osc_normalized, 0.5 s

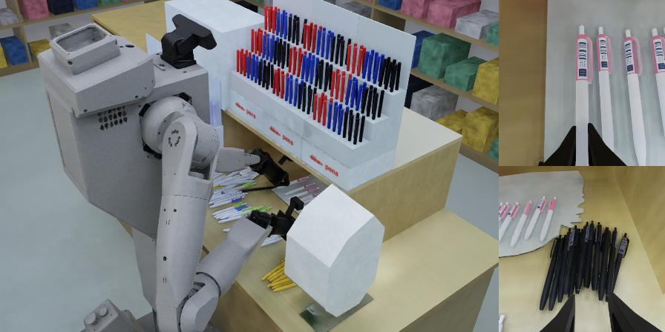R 388 -230 105, 86 -5 -50, -6 -100 0, 27. L 567 68 40, 65 -8 -76, -12 -99 0, 10. Camera -575 -1241 1306, 49 66 -56, 81 -59 0

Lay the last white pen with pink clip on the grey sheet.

[0.000, 0.000, 0.000, 0.000, 0.000, 0.000, 0.39, 0.032, 0.006, -0.094, 0.002, 0.010, 0.007, 0.45]
